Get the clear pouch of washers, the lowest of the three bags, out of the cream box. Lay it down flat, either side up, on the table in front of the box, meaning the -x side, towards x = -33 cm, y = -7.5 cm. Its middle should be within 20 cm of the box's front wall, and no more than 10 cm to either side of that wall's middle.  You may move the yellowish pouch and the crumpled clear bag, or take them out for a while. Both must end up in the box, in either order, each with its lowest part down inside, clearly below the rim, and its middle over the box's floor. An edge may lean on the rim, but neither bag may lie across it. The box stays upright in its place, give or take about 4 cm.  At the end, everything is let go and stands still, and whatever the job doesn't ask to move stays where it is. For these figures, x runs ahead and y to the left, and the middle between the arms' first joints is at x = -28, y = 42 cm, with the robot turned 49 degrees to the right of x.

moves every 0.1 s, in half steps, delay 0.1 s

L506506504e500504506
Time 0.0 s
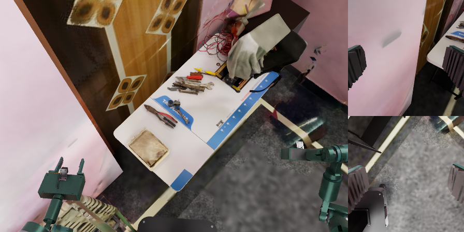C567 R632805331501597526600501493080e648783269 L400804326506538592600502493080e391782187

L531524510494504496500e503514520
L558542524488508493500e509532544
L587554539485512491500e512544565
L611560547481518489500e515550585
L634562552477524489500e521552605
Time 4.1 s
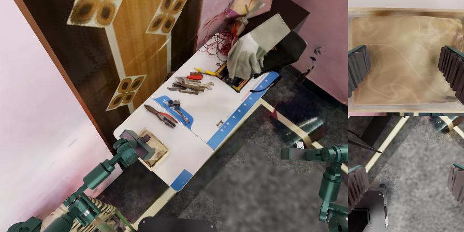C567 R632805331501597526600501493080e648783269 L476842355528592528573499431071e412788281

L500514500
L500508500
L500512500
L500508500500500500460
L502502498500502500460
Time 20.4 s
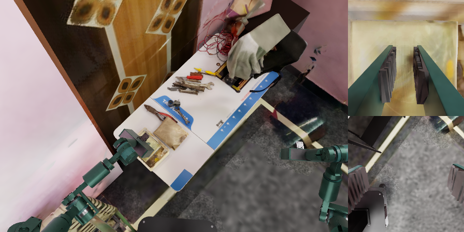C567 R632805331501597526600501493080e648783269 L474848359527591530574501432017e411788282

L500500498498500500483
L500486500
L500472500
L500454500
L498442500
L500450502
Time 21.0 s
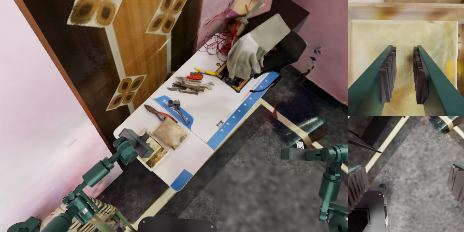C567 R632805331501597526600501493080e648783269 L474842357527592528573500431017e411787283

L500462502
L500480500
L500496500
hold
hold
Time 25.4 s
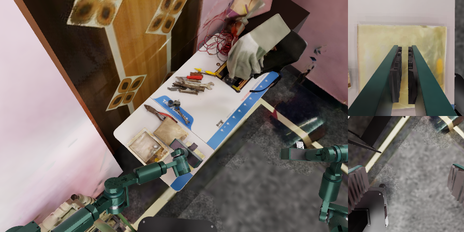C567 R632805332501597526600501493080e648783269 L531849348527592527572499431019e452764291

L488458503500500500540
L482460505500500500539
L474462506500500500527
L474468504500500500516e458490535
L476472504e464488532
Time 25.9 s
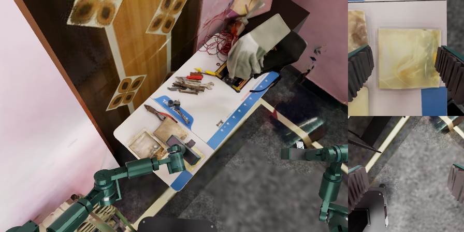C567 R632805332501597526600501493080e648783269 L526838348528592527573499431069e443764298

L484484505
L496496502
hold
hold
L482506501e484510501
L434516504496502500500e438532502
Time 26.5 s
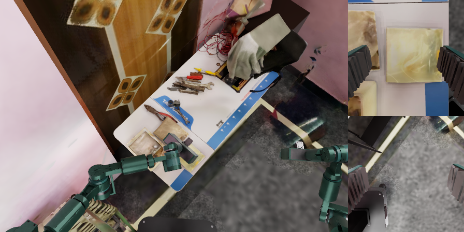C567 R632805332501597526600501493080e648783269 L523836349528592528572499431069e433765300

L375522514492504499500e388554499
L328516529e351562488
L304502541502498500500e344554474
L320488540506496502500e364538469
L375488526506496504500e410520476
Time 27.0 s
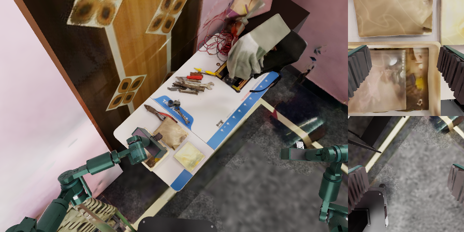C567 R632805332501597526600501493080e648783269 L485838356528592526571498430069e408775298

L450496509e465508488
L492500501
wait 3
L498504500
L498508500
L500508498
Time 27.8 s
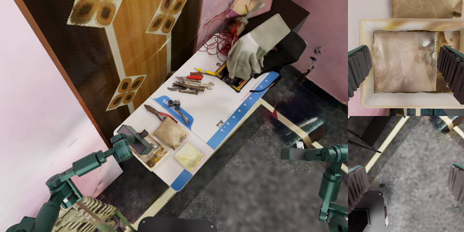C567 R632805332501597526600501493080e648783269 L474837359527592528572500431069e398777296

L500508498
L498508500
L500510500
L500506500
L500504498
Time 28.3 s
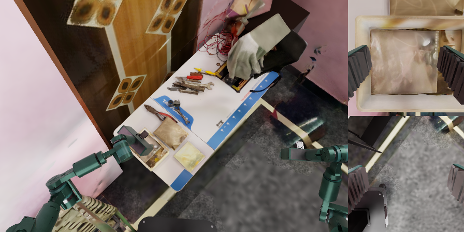C567 R632805332501597526600501493080e648783269 L474839358527592528572500431069e398778295

L500508498
L498508500
L498508500
L500508500
L500510498
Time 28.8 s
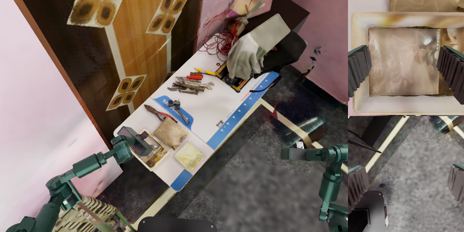C567 R632805332501597526600501493080e648783269 L474840358527592528572500431069e398778294

L500506498
L498506500
L498508500
L500510498500500498500
L500508500
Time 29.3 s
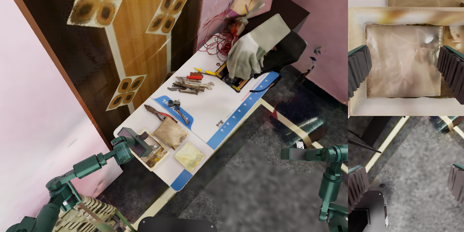C567 R632805332501597526600501493080e648783269 L474843358528592528572499431069e398779293

L498508500
L498508500
L500506500
L500506500
L500508500
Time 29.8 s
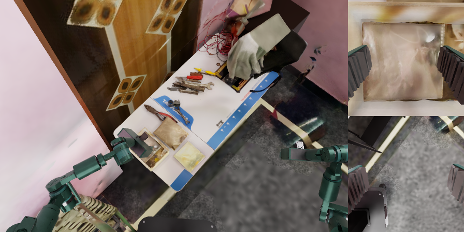C567 R632805332501597526600501493080e648783269 L473844358528592528572499431069e397780293

L500508498
L500508500
L500510500
L500508500
L500506500
